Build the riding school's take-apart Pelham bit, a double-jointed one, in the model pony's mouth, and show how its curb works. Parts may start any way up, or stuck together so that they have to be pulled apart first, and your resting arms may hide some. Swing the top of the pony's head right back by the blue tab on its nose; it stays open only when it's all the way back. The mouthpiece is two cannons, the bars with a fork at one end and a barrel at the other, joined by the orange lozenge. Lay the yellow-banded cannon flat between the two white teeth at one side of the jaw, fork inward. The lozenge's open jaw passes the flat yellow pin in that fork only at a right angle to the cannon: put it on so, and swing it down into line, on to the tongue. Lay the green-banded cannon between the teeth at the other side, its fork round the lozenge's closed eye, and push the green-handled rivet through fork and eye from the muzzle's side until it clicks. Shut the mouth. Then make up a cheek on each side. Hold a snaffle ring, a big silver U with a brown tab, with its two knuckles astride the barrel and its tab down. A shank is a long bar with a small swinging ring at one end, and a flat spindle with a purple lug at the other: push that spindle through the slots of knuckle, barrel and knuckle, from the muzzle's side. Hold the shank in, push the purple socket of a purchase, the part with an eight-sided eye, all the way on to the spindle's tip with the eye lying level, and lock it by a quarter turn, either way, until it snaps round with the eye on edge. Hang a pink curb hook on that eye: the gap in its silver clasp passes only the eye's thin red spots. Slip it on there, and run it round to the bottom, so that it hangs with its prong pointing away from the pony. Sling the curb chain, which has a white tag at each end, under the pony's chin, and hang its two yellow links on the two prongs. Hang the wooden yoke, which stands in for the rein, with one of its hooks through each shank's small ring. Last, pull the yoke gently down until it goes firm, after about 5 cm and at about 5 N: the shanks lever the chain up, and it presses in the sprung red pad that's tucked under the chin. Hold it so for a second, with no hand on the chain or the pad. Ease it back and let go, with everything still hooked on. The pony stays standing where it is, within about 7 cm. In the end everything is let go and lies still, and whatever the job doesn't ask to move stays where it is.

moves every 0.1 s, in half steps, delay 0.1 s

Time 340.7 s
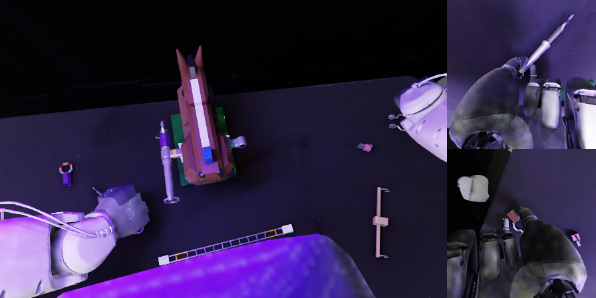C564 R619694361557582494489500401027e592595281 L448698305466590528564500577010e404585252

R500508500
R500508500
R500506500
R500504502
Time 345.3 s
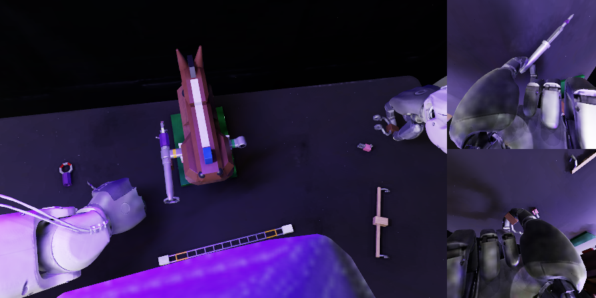C564 R602690353510599495488496401014e607586272 L448690305466590528564500577010e401579249

R438432501517500545490e540496459
R479472502507500516490e516498485
R498494502
hold
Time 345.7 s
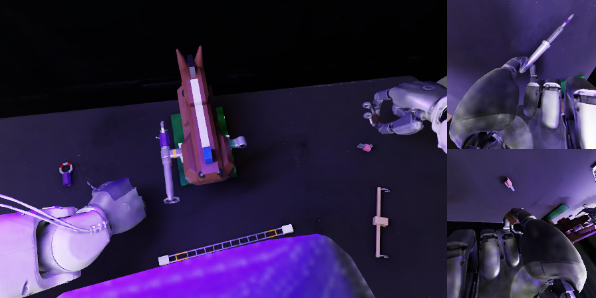C564 R587677352474596506489504401014e616584264 L448690305466590528564500577010e401579249

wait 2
R486502499501498504490e498504502
R447510497500492510490e492516508
R399520492498484518490e484530519
R361526482498480528490e476544524
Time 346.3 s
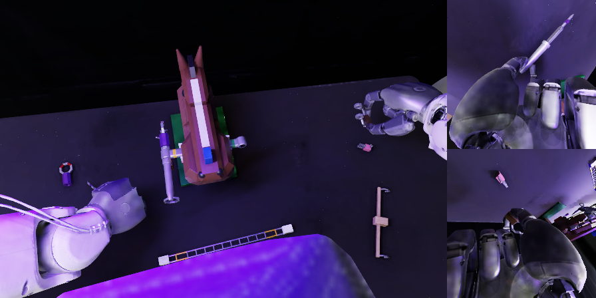C564 R579679352468595505493503400014e615587265 L448690305466590528564500577010e401579249

R335526468496478536490e473556523
R321522457495478542490e469566520
R323516447492480545490e466574513
R337508442492484545490e468576505
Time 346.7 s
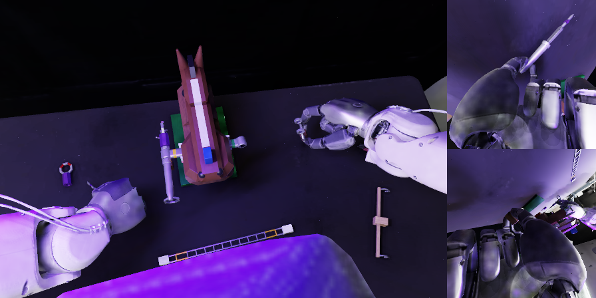C564 R548683346446584497507501400014e610598269 L448690305466590528564500577010e401579249

R360500445493490543490e472572498
R389492453494494538490e475562493
R423490467496498530490e481548492
R457494480496498518490e489528494
